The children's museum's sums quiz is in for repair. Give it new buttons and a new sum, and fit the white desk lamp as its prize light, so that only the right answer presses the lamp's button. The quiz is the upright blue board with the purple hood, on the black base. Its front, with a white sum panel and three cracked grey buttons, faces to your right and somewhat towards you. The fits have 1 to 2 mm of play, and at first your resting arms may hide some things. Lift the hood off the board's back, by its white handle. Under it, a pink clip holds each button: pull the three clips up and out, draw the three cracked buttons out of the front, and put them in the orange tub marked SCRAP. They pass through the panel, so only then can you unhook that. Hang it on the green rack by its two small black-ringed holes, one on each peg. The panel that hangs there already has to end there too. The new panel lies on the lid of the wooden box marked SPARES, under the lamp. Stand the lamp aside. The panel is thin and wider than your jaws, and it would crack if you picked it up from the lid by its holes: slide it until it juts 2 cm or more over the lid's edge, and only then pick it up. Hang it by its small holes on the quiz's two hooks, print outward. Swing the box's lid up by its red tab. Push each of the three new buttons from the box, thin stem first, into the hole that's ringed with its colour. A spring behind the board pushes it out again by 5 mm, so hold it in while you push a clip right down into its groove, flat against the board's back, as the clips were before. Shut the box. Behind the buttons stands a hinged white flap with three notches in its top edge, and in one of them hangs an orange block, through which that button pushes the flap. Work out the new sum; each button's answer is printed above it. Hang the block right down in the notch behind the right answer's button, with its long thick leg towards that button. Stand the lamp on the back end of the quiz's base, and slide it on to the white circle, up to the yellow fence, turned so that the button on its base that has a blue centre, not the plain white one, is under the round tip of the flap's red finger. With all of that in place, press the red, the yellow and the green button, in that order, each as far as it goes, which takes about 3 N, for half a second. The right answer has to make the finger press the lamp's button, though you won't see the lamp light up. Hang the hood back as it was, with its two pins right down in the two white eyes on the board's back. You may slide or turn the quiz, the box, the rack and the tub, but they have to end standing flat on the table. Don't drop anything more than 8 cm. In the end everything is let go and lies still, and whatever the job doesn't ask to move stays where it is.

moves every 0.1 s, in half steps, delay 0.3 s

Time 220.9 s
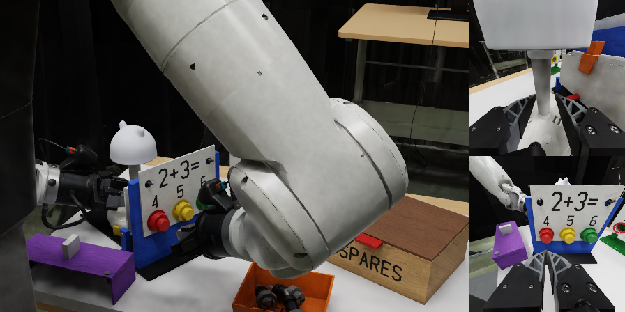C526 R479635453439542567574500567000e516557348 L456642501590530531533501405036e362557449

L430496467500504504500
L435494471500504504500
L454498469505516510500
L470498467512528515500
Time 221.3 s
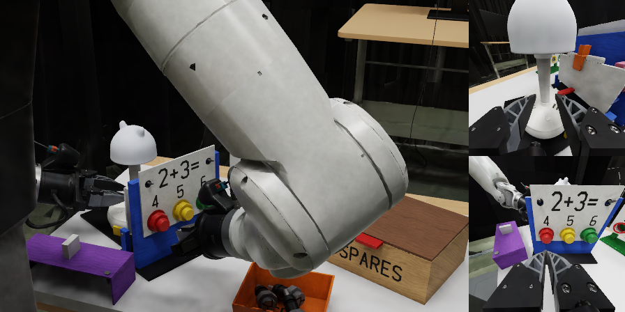C526 R479635453439542567574500567000e516557348 L445639498590529531532502405036e354554449

L483494474514532517500
L490494479514532517500
L496494480514530515500e491484509
L494496481514530515500e491484509
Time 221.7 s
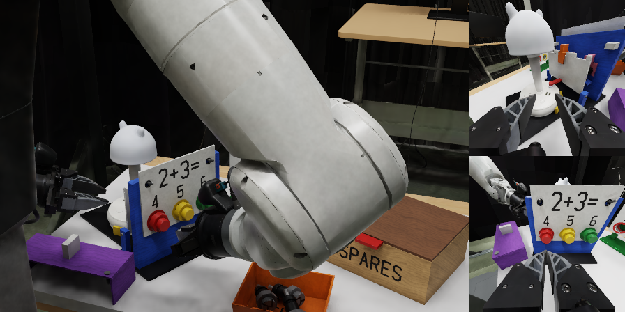C526 R479635453439542567574500567000e516557348 L439638491592535518515511402036e347549450

L494496481514530515500
L494496481514532515500
L494494481514532515500
L492496483516530516500
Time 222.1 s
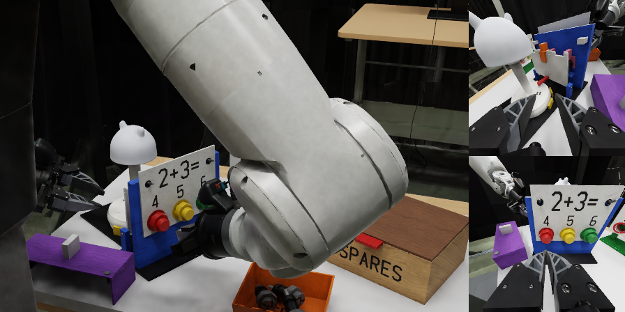C526 R479635453439542567574500567000e516557348 L439637486590544500490521403036e346545452

L494496483516530514500
L494494481514530515500
L494496481514530517500
L494494481514532515500
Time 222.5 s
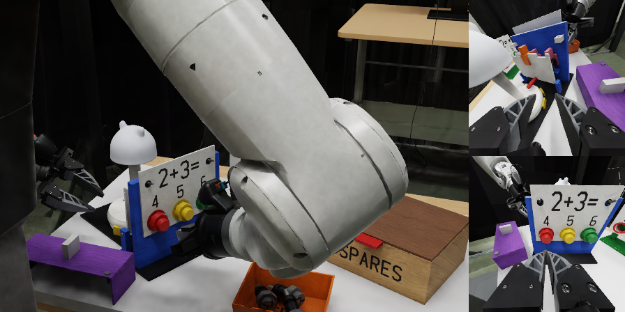C526 R479635453439542567574500567000e516557348 L438635481582554483463529412036e346540456

L494494481514532515500
L496496480516532514500
L498494480516532514500
L496494480514530515500
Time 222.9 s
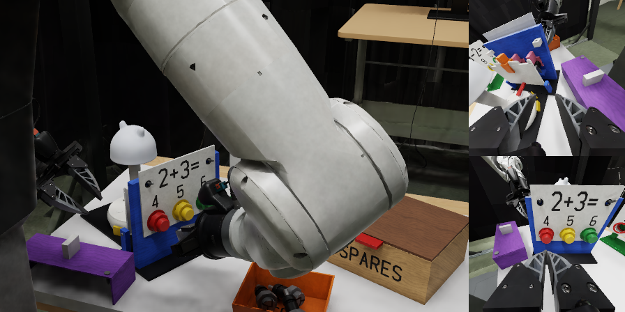C526 R479635453439542567574500567000e516557348 L437635477572564473443532424036e347537459

L496494480514530515500e507494507
L496496480514532515500e509496507
L502494480513530513500
L500494480516530514500
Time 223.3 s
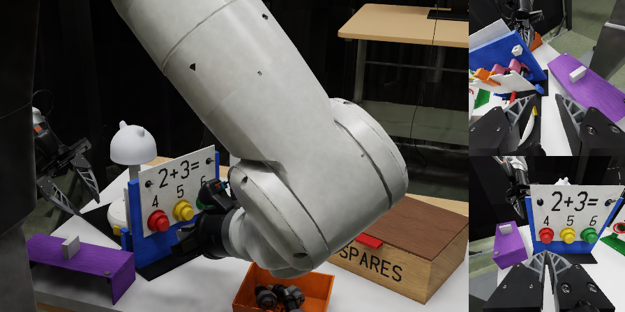C526 R479635453439542567574500567000e516557348 L436634472557574464424531443036e349534462

L496494480516532514500
L496492480514532515500
R482500520 L498494480514532515500
R466500538 L498494482513530513500
